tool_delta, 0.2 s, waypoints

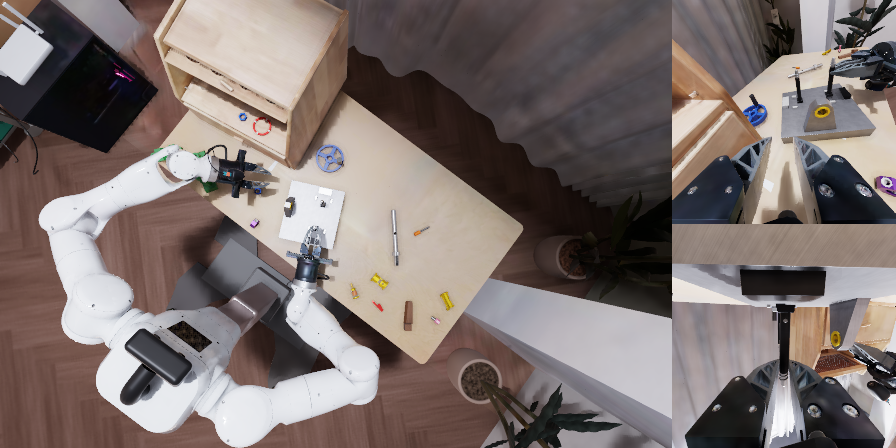R -72 1163 37, 21 0 98, -98 0 21, 11. L -227 1155 201, 83 55 -8, -21 19 -96, 25. Camera 1280, 0 100 5, 100 0 0

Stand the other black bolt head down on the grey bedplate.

R502498500500500500489 L500500500500500500501
